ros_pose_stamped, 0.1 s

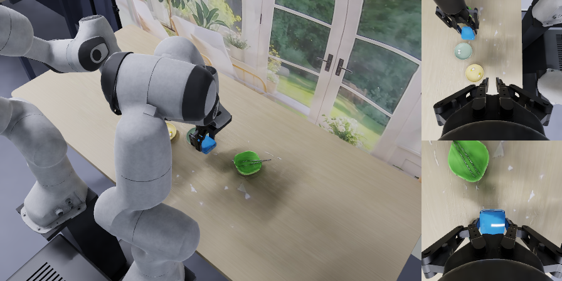R 435 -37 80, -1 0 -100, -100 5 1, 59. L 319 191 197, -1 -32 -95, -100 -1 1, 20. Camera -221 -588 1122, 50 40 -77, 62 -78 0
right_pose: {position: {x: 0.4346, y: -0.0370, z: 0.0805}, orientation: {x: 0.689, y: -0.725, z: -0.004, w: 0.006}}
right_gripper: {position: 0.0594}
left_pose: {position: {x: 0.3194, y: 0.1905, z: 0.1970}, orientation: {x: 0.701, y: -0.694, z: 0.111, w: 0.120}}
left_gripper: {position: 0.0197}

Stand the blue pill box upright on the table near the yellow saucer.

right_pose: {position: {x: 0.4032, y: -0.0091, z: 0.0798}, orientation: {x: 0.692, y: -0.722, z: 0.000, w: 0.001}}
right_gripper: {position: 0.0192}
left_pose: {position: {x: 0.3196, y: 0.1790, z: 0.1727}, orientation: {x: 0.692, y: -0.694, z: 0.142, w: 0.139}}
left_gripper: {position: 0.0199}
